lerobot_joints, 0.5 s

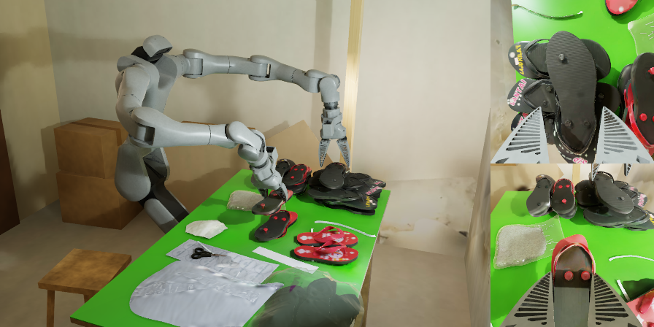R joints -4 -62 -80 -106 38 -29 48, 501 -63 117, 7 61 -79, 100 -8 3, 67. L joints -15 39 90 -66 0 25 -77, 656 272 151, 13 0 -99, -99 3 -13, 103. Camera 965 -1667 859, -32 88 -34, 94 34 0
{"right_j1.pos": -3.8, "right_j2.pos": -62.1, "right_j3.pos": -80.3, "right_j4.pos": -106.1, "right_j5.pos": 38.0, "right_j6.pos": -29.3, "right_j7.pos": 48.4, "right_grip.pos": 55, "left_j1.pos": -15.0, "left_j2.pos": 39.4, "left_j3.pos": 90.5, "left_j4.pos": -65.9, "left_j5.pos": 0.1, "left_j6.pos": 24.6, "left_j7.pos": -77.3, "left_grip.pos": 86}

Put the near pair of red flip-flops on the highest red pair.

{"right_j1.pos": -6.9, "right_j2.pos": -58.8, "right_j3.pos": -81.7, "right_j4.pos": -95.8, "right_j5.pos": 34.9, "right_j6.pos": -20.7, "right_j7.pos": 49.8, "right_grip.pos": 22, "left_j1.pos": -15.0, "left_j2.pos": 39.4, "left_j3.pos": 90.5, "left_j4.pos": -65.9, "left_j5.pos": 0.1, "left_j6.pos": 24.6, "left_j7.pos": -77.3, "left_grip.pos": 87}
